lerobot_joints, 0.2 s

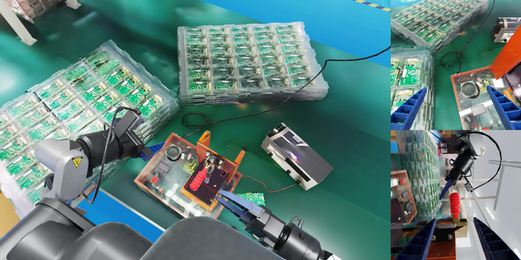R joints 1 -24 9 -115 72 -67 -81, 260 23 305, 7 100 1, 2 -1 100, 65. L joints 16 15 35 -141 -124 -78 -63, 335 313 243, 76 -23 -60, -29 -96 1, 102. Camera 109 18 917, 41 23 -88, 50 -87 0
{"right_j1.pos": 1.3, "right_j2.pos": -23.8, "right_j3.pos": 9.3, "right_j4.pos": -114.8, "right_j5.pos": 71.8, "right_j6.pos": -67.1, "right_j7.pos": -80.6, "right_grip.pos": 63, "left_j1.pos": 16.1, "left_j2.pos": 14.8, "left_j3.pos": 34.8, "left_j4.pos": -141.2, "left_j5.pos": -124.2, "left_j6.pos": -78.3, "left_j7.pos": -62.6, "left_grip.pos": 100}

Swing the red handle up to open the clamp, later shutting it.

{"right_j1.pos": 0.1, "right_j2.pos": -23.4, "right_j3.pos": 10.2, "right_j4.pos": -114.5, "right_j5.pos": 72.6, "right_j6.pos": -66.8, "right_j7.pos": -80.5, "right_grip.pos": 62, "left_j1.pos": 16.1, "left_j2.pos": 14.8, "left_j3.pos": 34.8, "left_j4.pos": -141.2, "left_j5.pos": -124.2, "left_j6.pos": -78.3, "left_j7.pos": -62.6, "left_grip.pos": 100}
